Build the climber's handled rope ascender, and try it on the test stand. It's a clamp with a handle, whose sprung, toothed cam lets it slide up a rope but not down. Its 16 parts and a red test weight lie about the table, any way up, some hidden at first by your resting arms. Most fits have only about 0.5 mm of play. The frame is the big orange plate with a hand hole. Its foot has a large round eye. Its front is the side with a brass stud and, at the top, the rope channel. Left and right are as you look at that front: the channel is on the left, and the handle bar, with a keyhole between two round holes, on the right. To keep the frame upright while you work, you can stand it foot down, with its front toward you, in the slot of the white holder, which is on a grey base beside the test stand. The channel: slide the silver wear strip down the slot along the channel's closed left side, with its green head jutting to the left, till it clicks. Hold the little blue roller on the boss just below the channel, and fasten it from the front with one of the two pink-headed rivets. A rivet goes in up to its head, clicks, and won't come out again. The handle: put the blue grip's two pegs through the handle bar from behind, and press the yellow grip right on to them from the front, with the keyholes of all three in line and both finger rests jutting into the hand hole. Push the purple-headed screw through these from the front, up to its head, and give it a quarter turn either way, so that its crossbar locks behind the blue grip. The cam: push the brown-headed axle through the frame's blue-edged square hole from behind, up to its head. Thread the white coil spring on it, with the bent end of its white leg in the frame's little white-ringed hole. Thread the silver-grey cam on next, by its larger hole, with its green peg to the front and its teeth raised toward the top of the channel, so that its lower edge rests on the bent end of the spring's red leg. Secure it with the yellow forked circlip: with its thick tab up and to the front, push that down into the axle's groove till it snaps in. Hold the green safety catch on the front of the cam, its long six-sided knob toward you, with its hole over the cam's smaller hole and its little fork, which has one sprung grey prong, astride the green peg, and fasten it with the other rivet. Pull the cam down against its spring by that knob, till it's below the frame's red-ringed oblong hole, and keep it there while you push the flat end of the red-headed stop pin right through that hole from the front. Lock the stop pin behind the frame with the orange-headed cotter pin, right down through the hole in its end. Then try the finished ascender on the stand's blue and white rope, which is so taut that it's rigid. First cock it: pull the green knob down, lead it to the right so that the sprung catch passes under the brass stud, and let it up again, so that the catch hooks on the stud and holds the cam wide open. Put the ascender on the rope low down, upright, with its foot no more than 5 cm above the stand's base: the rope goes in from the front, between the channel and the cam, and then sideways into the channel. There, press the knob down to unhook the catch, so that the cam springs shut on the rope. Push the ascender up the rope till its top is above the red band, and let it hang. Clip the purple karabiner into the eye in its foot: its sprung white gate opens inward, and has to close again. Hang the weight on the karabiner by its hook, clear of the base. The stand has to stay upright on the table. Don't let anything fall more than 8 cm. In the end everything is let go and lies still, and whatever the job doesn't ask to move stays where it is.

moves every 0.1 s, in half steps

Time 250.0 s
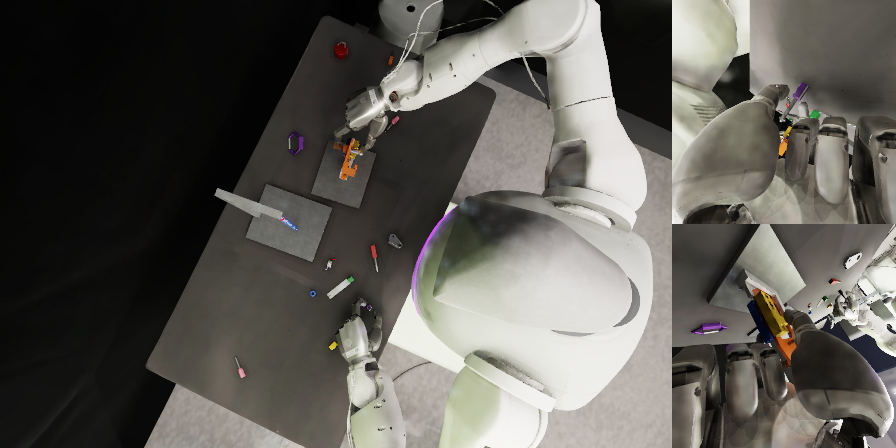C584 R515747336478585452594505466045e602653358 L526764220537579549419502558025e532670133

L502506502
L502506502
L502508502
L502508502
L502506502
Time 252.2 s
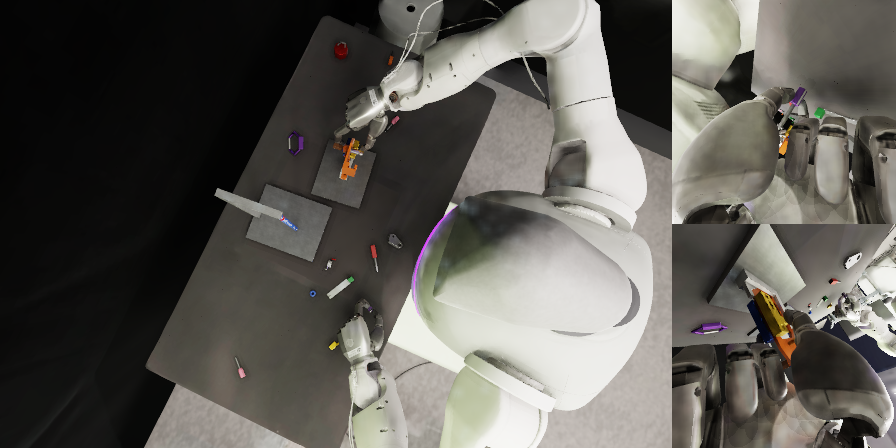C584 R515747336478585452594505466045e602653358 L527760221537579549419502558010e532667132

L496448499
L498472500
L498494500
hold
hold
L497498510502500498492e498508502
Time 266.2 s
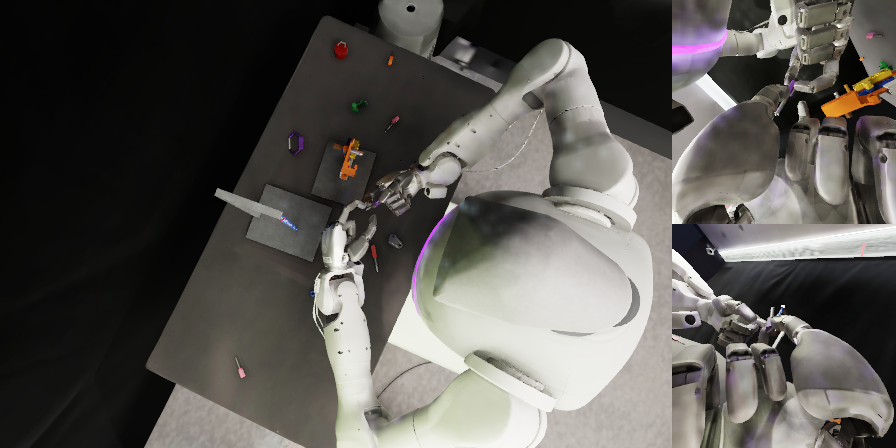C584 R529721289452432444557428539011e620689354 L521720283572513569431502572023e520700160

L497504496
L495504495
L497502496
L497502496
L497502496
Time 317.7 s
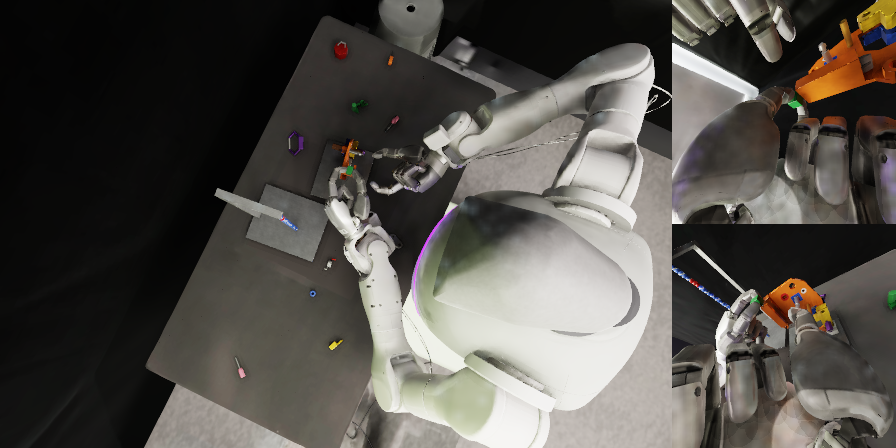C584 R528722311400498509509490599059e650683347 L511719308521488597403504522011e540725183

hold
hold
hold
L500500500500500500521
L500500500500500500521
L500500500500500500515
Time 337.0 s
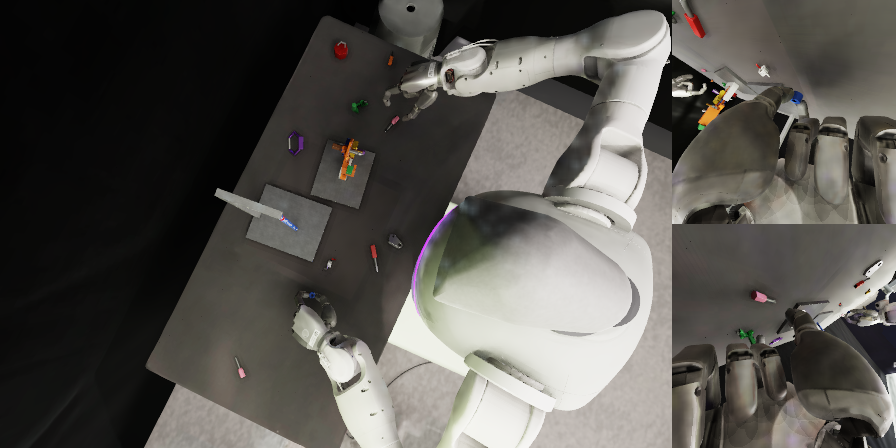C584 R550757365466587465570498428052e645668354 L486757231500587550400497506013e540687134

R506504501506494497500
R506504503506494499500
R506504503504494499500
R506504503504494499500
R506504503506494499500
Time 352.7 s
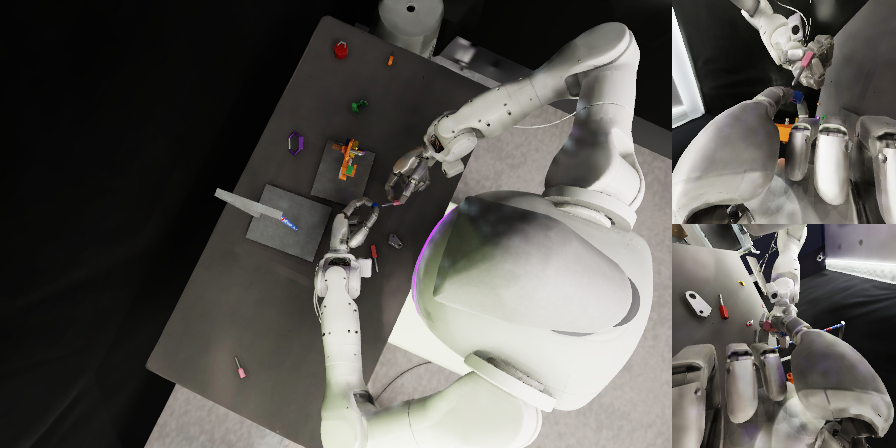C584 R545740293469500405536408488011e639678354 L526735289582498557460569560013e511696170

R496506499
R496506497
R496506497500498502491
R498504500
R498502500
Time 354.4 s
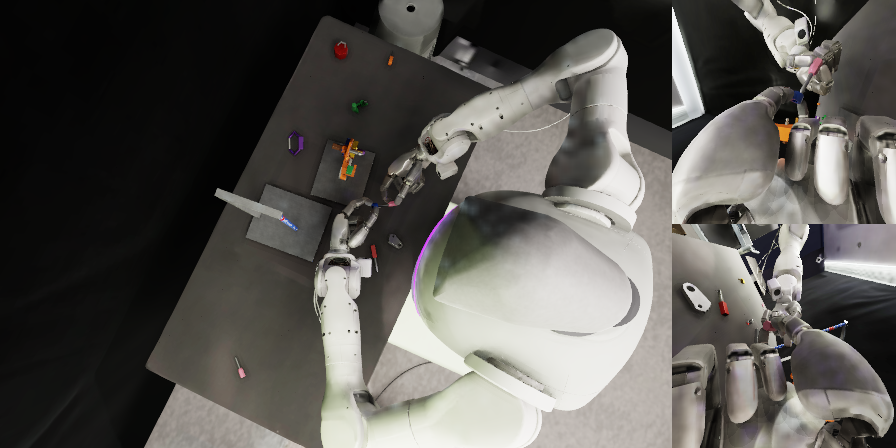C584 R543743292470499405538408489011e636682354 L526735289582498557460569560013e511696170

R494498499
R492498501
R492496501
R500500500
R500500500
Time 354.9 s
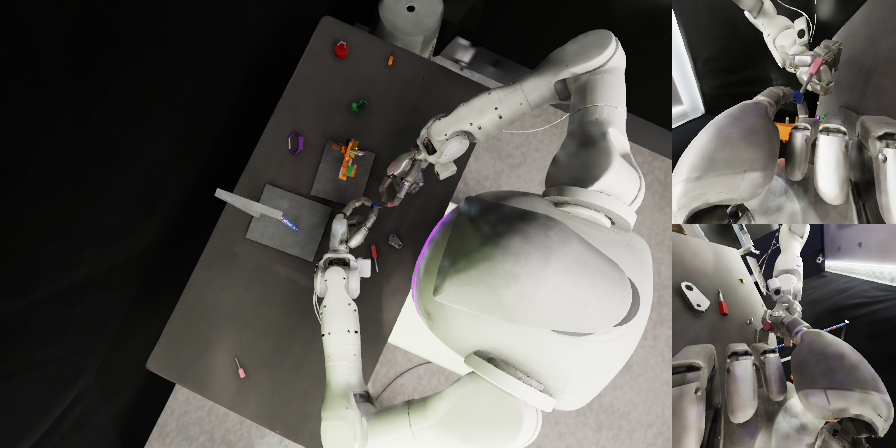C584 R542743292470500405538408489011e636683354 L525735289582498558459569560013e511696170

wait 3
R500500502
R502500502
R501496504
R501496506
R499498504
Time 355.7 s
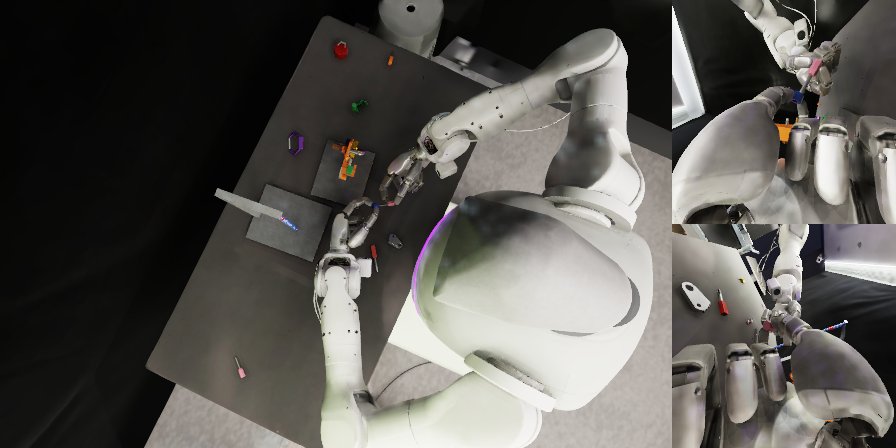C584 R542743293470500405538408488011e636682354 L526735289582498557460569561013e511696170

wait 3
R500498502
R498496502
R496496499
R496498499
R494498499
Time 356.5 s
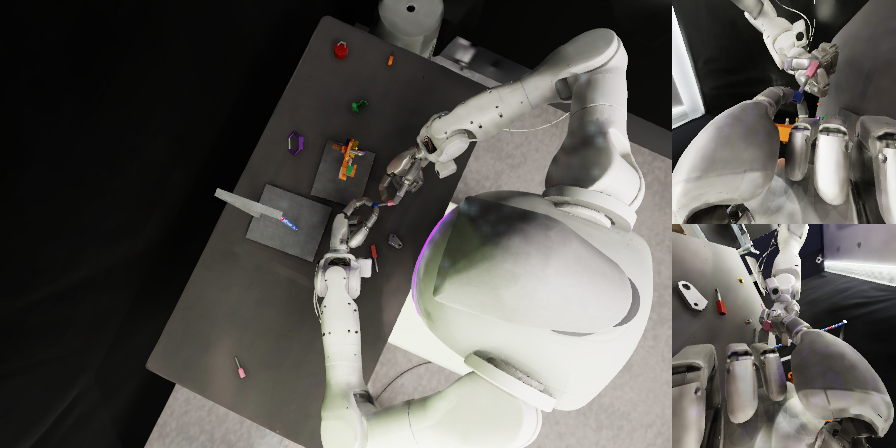C584 R541742293470499405538408489011e636682354 L526735289582498557460569561013e511696170

R494498499
R494498499
R492498499
R496500501
R500500502
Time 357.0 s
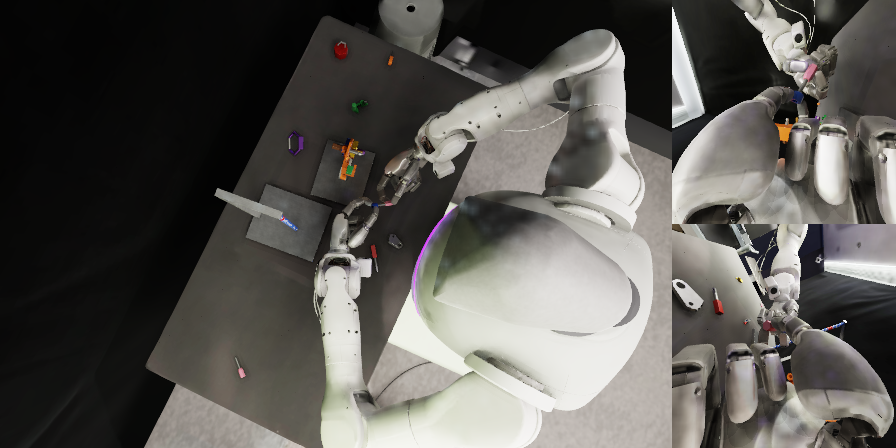C584 R540742293470499405538408489011e635683354 L526735289582498557460569560013e511696170

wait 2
R496500499504500499491
R494498499506502499491
R496498499506502499491
R494500499502500500491
R492500499499500504491
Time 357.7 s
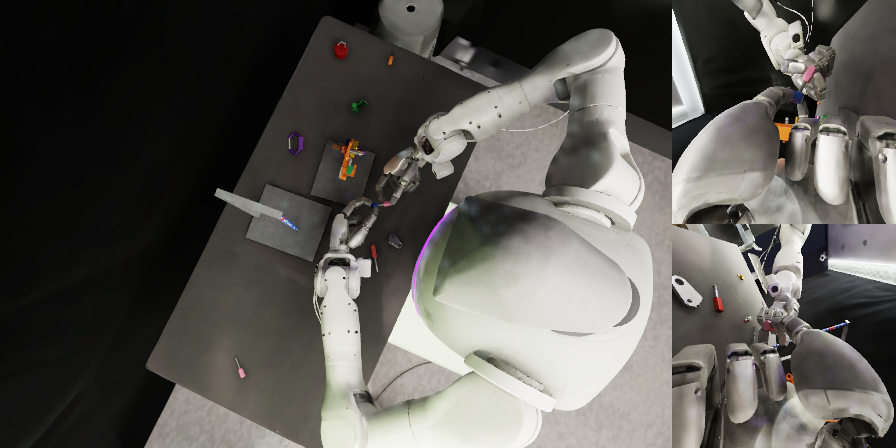C584 R539741293469502405538408486011e635682354 L525735289582498558459569560013e511696170

R494500499
R500500500
hold
hold
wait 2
R498498500508502497491
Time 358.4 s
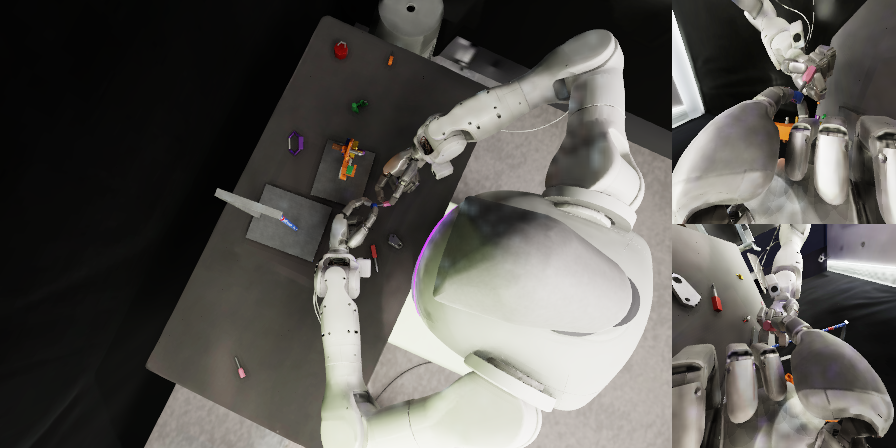C584 R539741292469503405538409485011e635683354 L525735289582498558459569560013e511696169

R496494499515502496491
R498496502510502499491
R496500499501502506491
R494502499496500512491
R494498497490500501491
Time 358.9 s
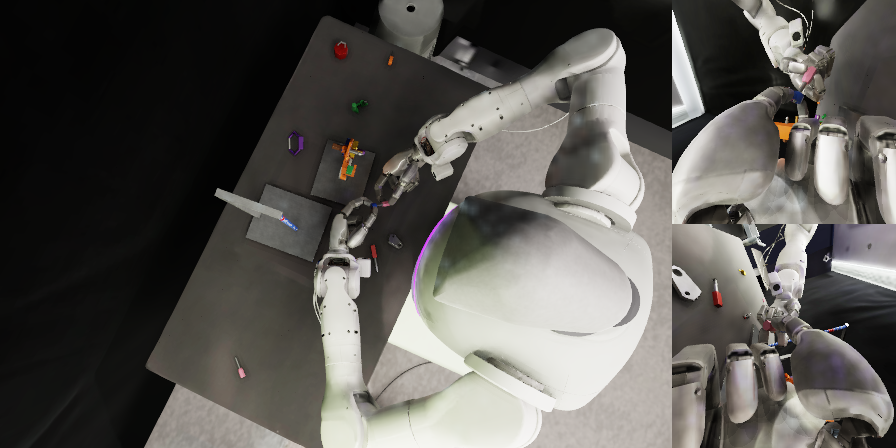C584 R538741292468506405539410481011e635682354 L525735289582498558459569560013e511696169

R494494497483502490491
R494496499486496496491 L504498501
R494502501489490507491
R496502501493494507491
R496498501500498498491
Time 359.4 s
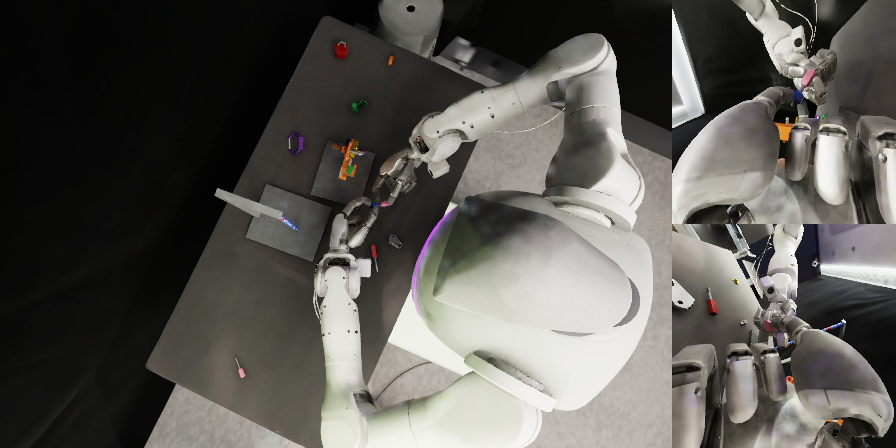C584 R537741292472496404539408492011e633685354 L525735289582498558459569560013e511696170

R496494501505500491491
R498494502505500493491
R496498499506504503491
R494500499509508509491
R496498499505506507491
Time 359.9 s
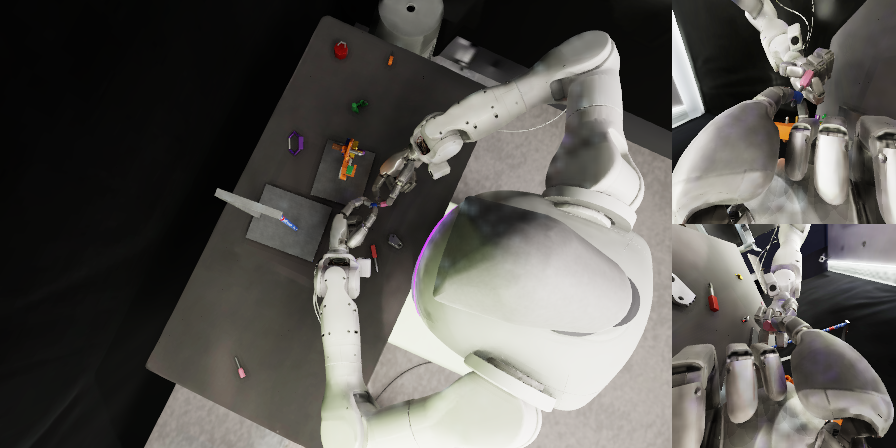C584 R537741292470502405538409486011e634684354 L525735289582498558459569560013e511696170

hold
hold
hold
R496498499508502497491
R496496499517502496491
R496498499507502505491
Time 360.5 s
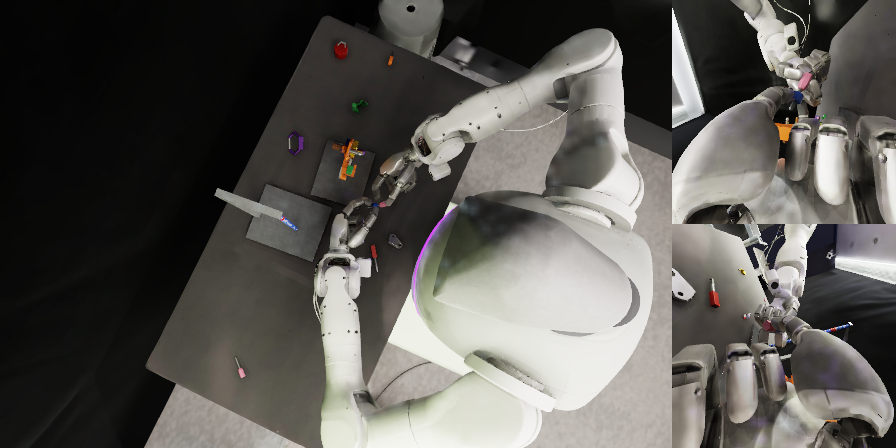C584 R536740292469508405537409480011e634682354 L525735289582498557459569560013e511696170

R494502499498502512491
R494500499490500501491
R496494497483500488491
R494496499486496496491
R494502501489490507491
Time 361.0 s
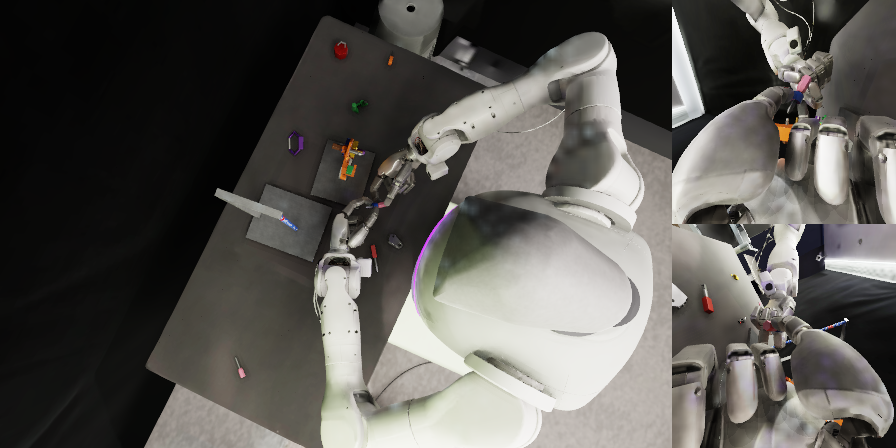C584 R535740291471498404538408490011e633685354 L526735289582498557460569560013e511696170

R494502501493494505491
R496498499506502501491
R496496499514506498491
R496498501508504499491
hold
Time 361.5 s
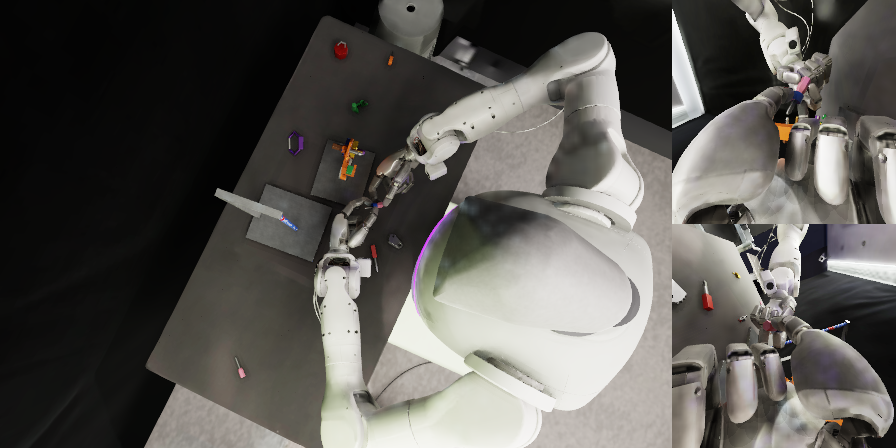C584 R534740291470502405538409486011e632685354 L525735289582498557459569560013e511696170

hold
hold
L502500500500500500520
L502500500500500500520
L502500498500500500515
hold
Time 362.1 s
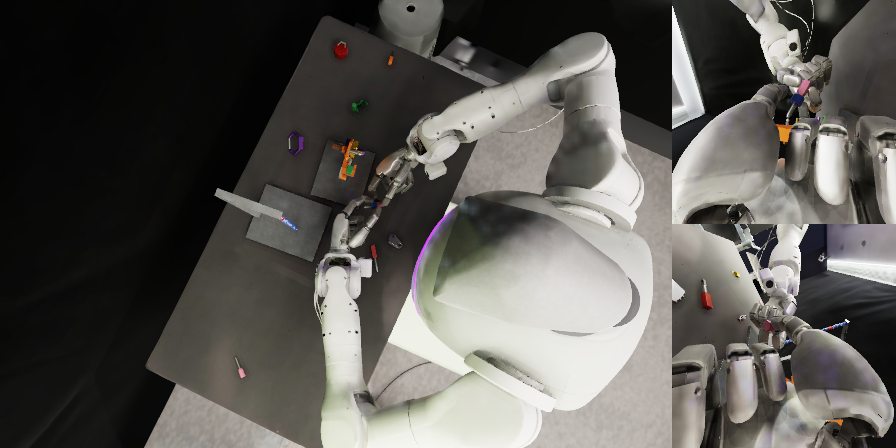C584 R534740292470502405538409486011e632685354 L526735289582498557460569561029e511696169

hold
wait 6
L492500497
L487500492
L485500490
L487500492
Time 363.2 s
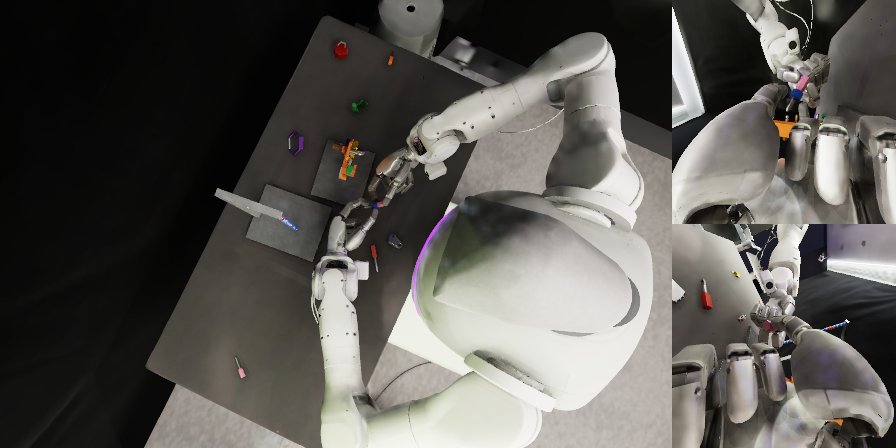C584 R534740292470502405538409486011e632685354 L524735287582498557459569560029e511695169

L489500494
L489498494
L493498495
L493498495
L493500495
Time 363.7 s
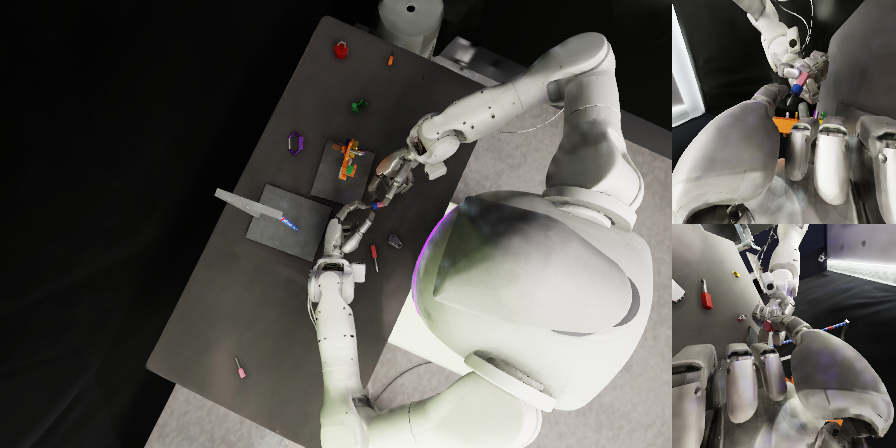C584 R534740292470502405538409486011e632685354 L521735286582498557459569560029e511695168

L493500495
L492498497
L492498497
L494498497
L495498495
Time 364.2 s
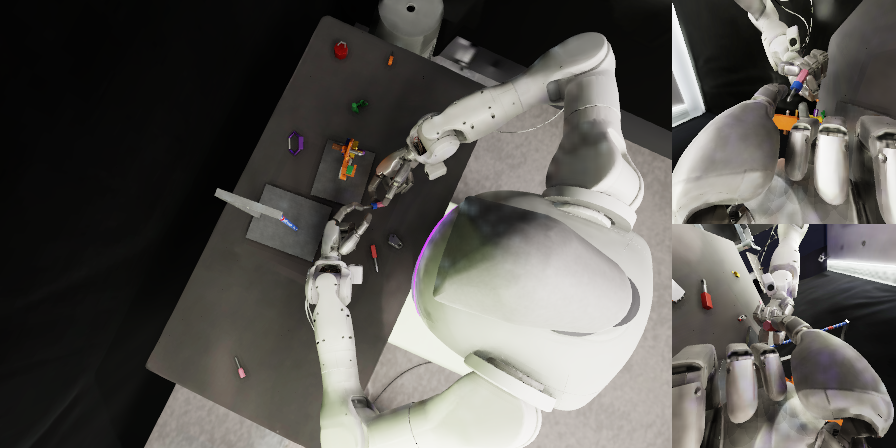C584 R534740292470502405538409486011e632685354 L520735284582498557459569560029e511694167

L493498495
L492500497
L492500497
L494498497
L494498497
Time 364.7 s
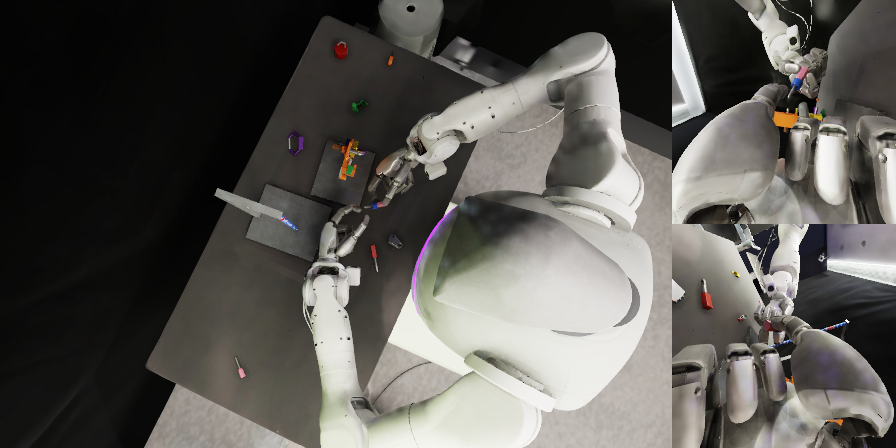C584 R534740292470502405538409486011e632685354 L518735283582498557459569560029e511694167

L494498497
L496498497
hold
hold
hold
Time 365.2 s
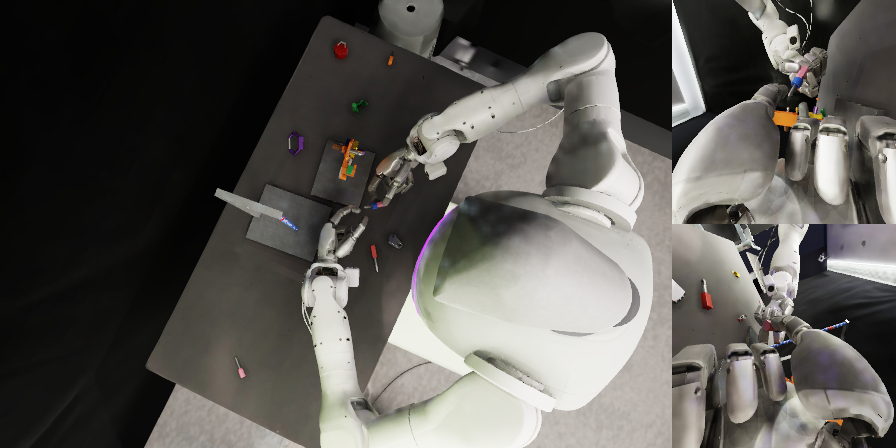C584 R534740292470502405538409486011e632685354 L518735283582498558459569560029e511693166

L493498509491490495530
L486500516479480487530
L486502516476478485513
L486500514476478487500
L486500514476478487500
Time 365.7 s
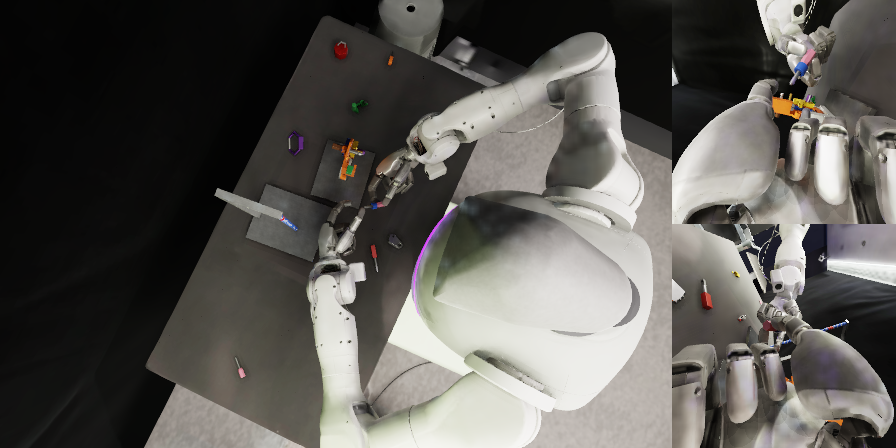C584 R534740292470502405538409486011e632685354 L514735287570502571459583538058e511692165

L486500516474476484500
L486500516474476484500
L488500517478478487500
L493500509487488494500
L493500509487490492500
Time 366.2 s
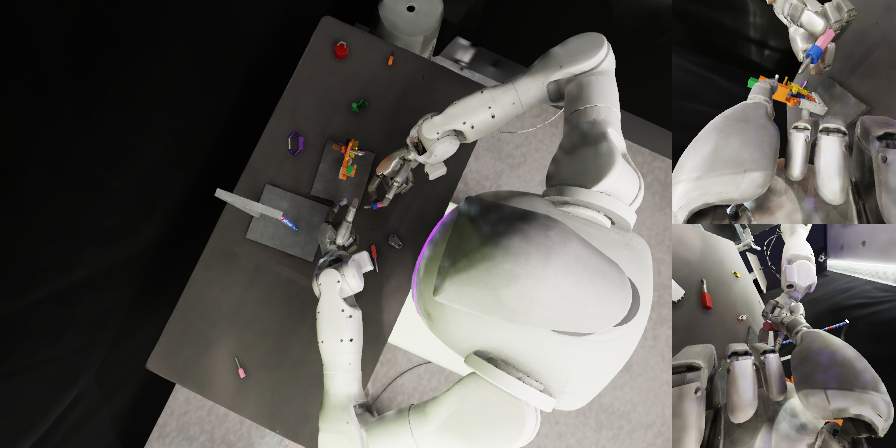C584 R534740292470502405538409486011e632685354 L511736290556510582464592513058e510691167

L490500511483484490500
L492498511485486492500e482480518
L493500509487488492500e479474519
L490498511487486492500
L493500509487488492500
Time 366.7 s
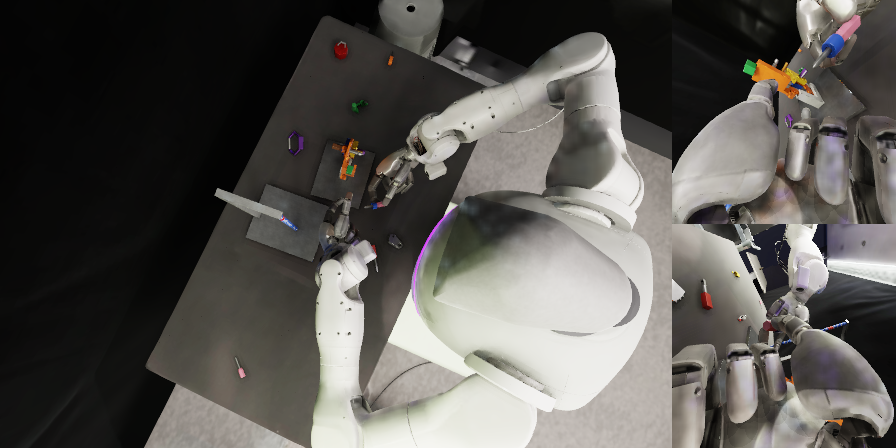C584 R534740292470502405538409486011e632685354 L509736293546517587472596496058e506688171

L495500507489490494500
L495500507489490494500e483474520
L497500508491492493500e481468522
L493498507493492495500
L495500505492492497500
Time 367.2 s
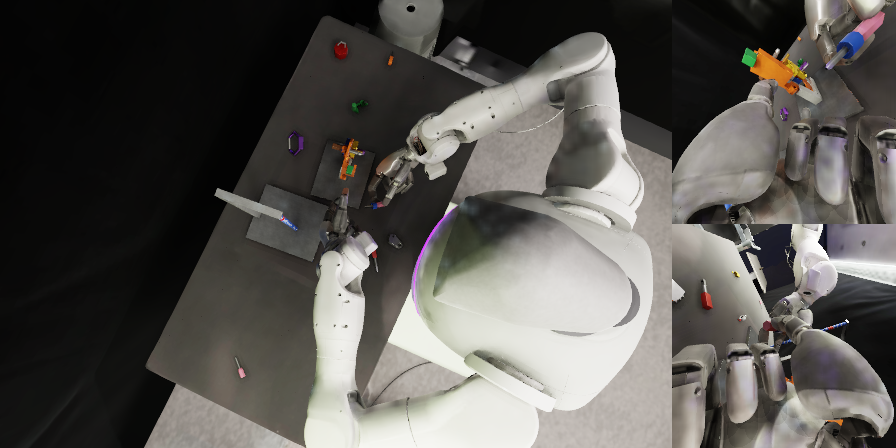C584 R534740292470502405538409486011e632685354 L508736294539523589478596485058e503683176

L495500505493494495500
L495498505493494495500e485472520
L495498505492492497500e483464522
L495498507492492497500
L497500506491494495500
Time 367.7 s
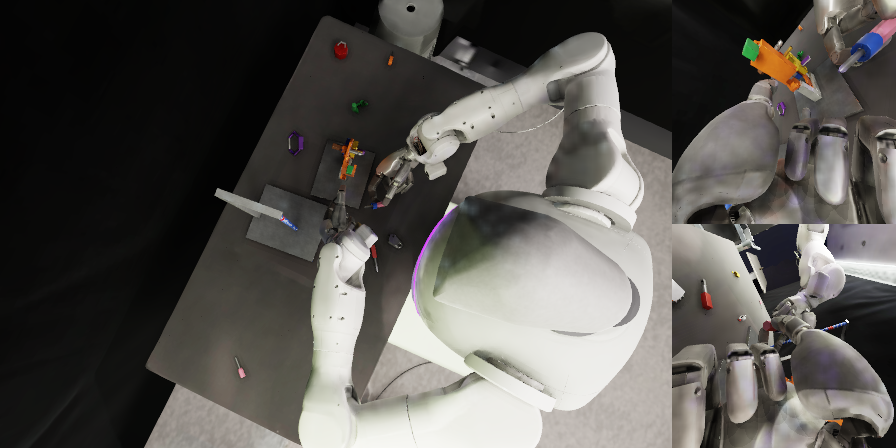C584 R534740292470502405538409486011e632685354 L507736296535527590482596478058e501679179

L495500505491494495500
L495500505493492495500e489472521
L497500506493492495500e489466523
L495498505494496499500
hold
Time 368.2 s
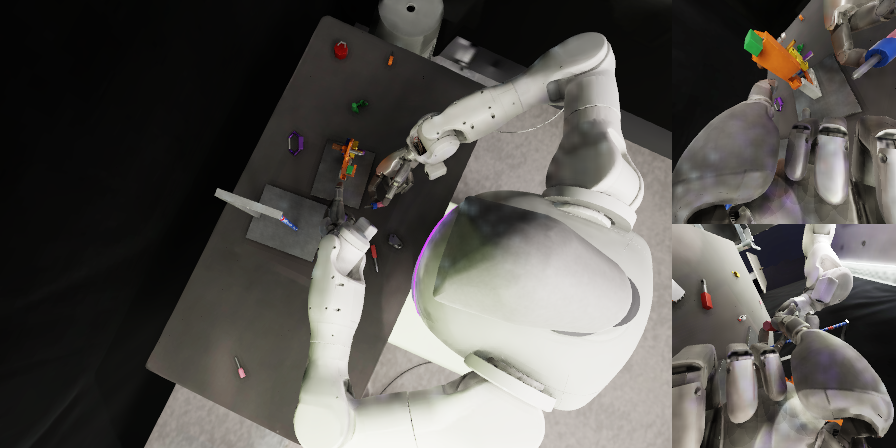C584 R534740292470502405538409486011e633685354 L505735297531532589488595470058e499674184

hold
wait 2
R503504508491510493491
R506508519482520485491
R505510523480524483491
R505512523480524483491
